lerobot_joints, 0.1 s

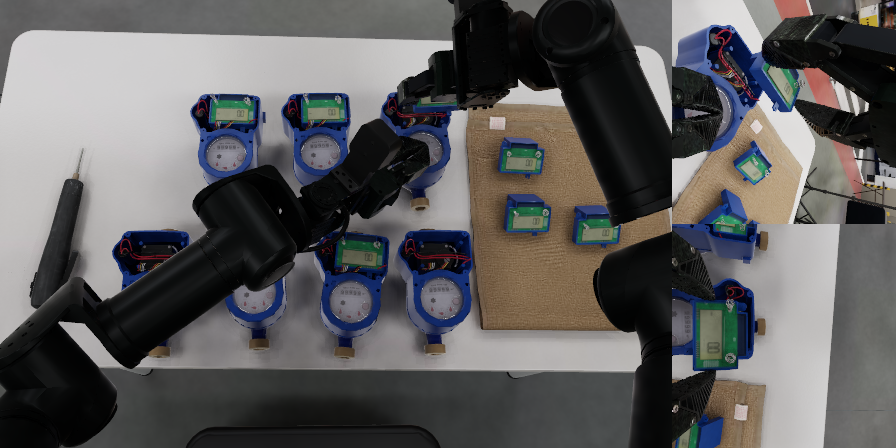R joints -72 -22 52 -52 -107 72 -55, 614 -174 157, 31 3 -95, 9 -100 0, 71. L joints -39 14 -58 -87 39 32 7, 551 -155 114, 60 -66 -46, -74 -67 0, 0. Camera 152 0 943, 32 -3 -95, 1 -100 3
{"right_j1.pos": -72.1, "right_j2.pos": -22.4, "right_j3.pos": 51.9, "right_j4.pos": -52.1, "right_j5.pos": -107.1, "right_j6.pos": 72.0, "right_j7.pos": -54.6, "right_grip.pos": 76, "left_j1.pos": -39.3, "left_j2.pos": 14.4, "left_j3.pos": -58.2, "left_j4.pos": -86.6, "left_j5.pos": 38.6, "left_j6.pos": 31.6, "left_j7.pos": 7.0, "left_grip.pos": 0}

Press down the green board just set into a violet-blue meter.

{"right_j1.pos": -72.3, "right_j2.pos": -20.4, "right_j3.pos": 53.7, "right_j4.pos": -49.8, "right_j5.pos": -103.5, "right_j6.pos": 70.4, "right_j7.pos": -50.6, "right_grip.pos": 63, "left_j1.pos": -39.1, "left_j2.pos": 14.4, "left_j3.pos": -58.2, "left_j4.pos": -86.6, "left_j5.pos": 38.9, "left_j6.pos": 32.2, "left_j7.pos": 7.2, "left_grip.pos": 0}
